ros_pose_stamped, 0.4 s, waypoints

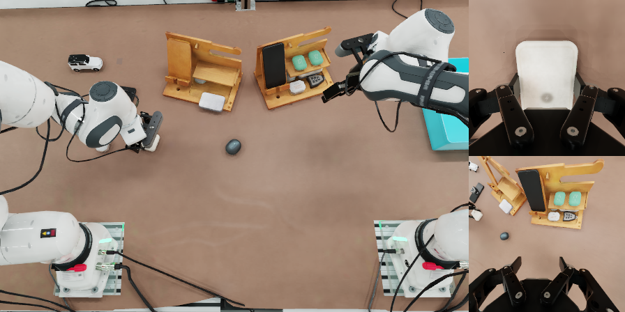R 416 -258 217, 8 32 -95, 41 -87 -26, 88. L 368 378 10, 0 0 -100, -95 30 0, 66. Camera -48 26 1045, 32 2 -95, -1 -100 -3
right_pose: {position: {x: 0.4163, y: -0.2581, z: 0.2172}, orientation: {x: -0.965, y: -0.203, z: -0.073, w: 0.148}}
right_gripper: {position: 0.0882}
left_pose: {position: {x: 0.3681, y: 0.3784, z: 0.0098}, orientation: {x: 0.591, y: -0.807, z: 0.001, w: 0.001}}
left_gripper: {position: 0.0662}

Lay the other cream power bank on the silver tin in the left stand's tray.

right_pose: {position: {x: 0.4164, y: -0.2580, z: 0.2171}, orientation: {x: -0.965, y: -0.203, z: -0.073, w: 0.148}}
left_pose: {position: {x: 0.3670, y: 0.3771, z: 0.0337}, orientation: {x: 0.592, y: -0.806, z: -0.001, w: 0.001}}
left_gripper: {position: 0.0266}
